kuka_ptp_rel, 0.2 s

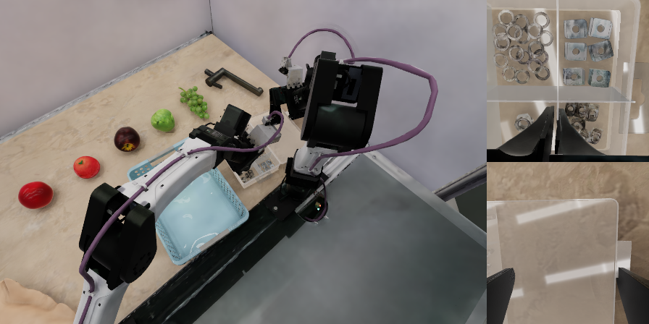R joints -54 76 37 -33 -36 -33, 197 -438 47, 62 13 -78, -18 -94 -30, 89. L joints -72 141 118 -36 16 25, 150 -250 24, -11 -56 -82, -98 19 1, 2. Camera -105 -5 689, 36 -32 -88, -66 -75 0

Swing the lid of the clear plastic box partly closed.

R: PTP_REL {A1 -0.22, A2 -0.65, A3 2.14, A4 -2.99, A5 -0.16, A6 -0.36}
R: GRIP(88.3)
L: PTP_REL {A1 -0.02, A2 -0.28, A3 -0.58, A4 0.53, A5 -0.25, A6 -0.22}
L: GRIP(0.0)
